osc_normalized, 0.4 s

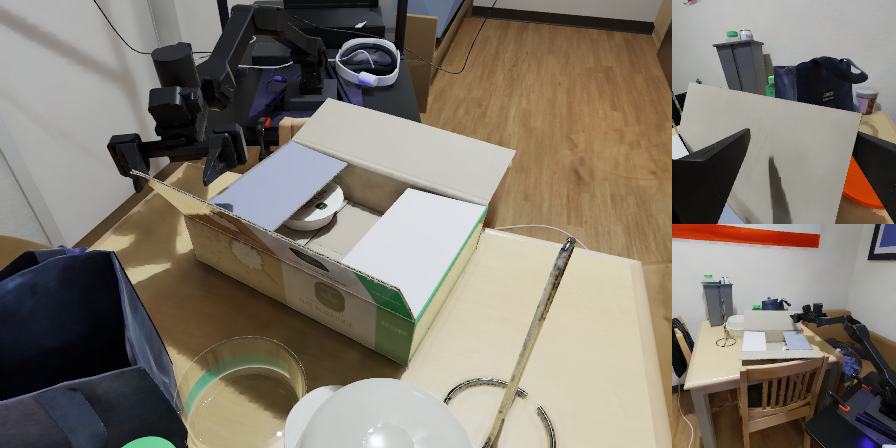R 709 -152 196, 99 9 -8, 9 -99 -6, 86. Camera 1230 71 562, -76 0 -65, 0 100 -1

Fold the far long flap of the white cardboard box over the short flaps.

[-0.219, 0.112, 0.134, 0.602, 0.200, -0.056, -0.99]
